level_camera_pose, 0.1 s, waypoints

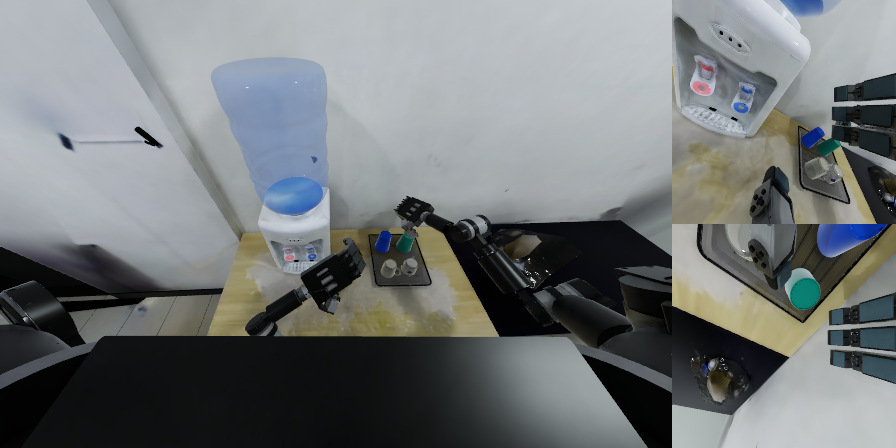R 387 703 592, 62 77 -12, -21 1 -98, 84, tips -109 -52 139, -138 -148 139, -112 -167 138, -88 -186 129. L 13 628 322, -13 78 61, 35 -54 76, 99, tips -112 49 141, -148 160 136, -123 181 134, -96 199 126. Base. Camera 891, 1 75 66, 100 -1 0
R597676398562577488479501402084t500500500i500500500m500500500r500500500 L503657331487578561535446576099t500500500i500500500m500500500r500500500 B500500500

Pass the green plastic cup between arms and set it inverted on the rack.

R597667399562577488478502402084t500499499i499499500 Li499501500
